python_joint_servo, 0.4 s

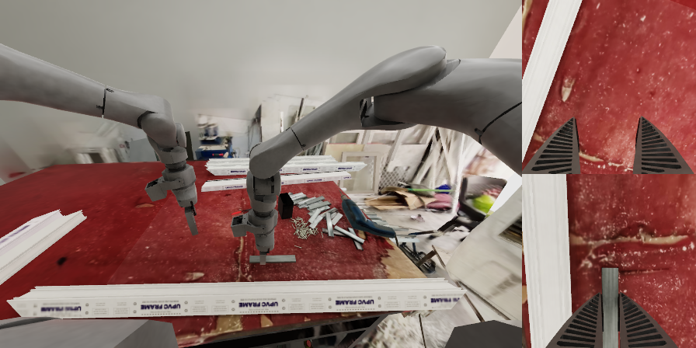R joints 42 -6 -121 -109 106 -58 -2, 215 24 54, 1 0 -100, 100 2 1, 23. L joints -69 52 148 -118 109 -59 35, 297 290 152, 0 0 -100, 91 41 0, 91. Base. Camera -103 26 595, 87 1 -49, 1 -100 0
right.servo_j([0.738, -0.112, -2.115, -1.897, 1.850, -1.005, -0.032])
right.gripper.move(0.023)
left.servo_j([-1.206, 0.904, 2.577, -2.052, 1.910, -1.030, 0.605])
left.gripper.move(0.091)
base.move(0.000, 0.000, 0.000)

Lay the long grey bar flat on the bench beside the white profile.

right.servo_j([0.672, -0.072, -2.139, -1.868, 1.821, -0.974, -0.045])
right.gripper.move(0.000)
left.gripper.move(0.092)
base.move(0.000, 0.000, 0.001)
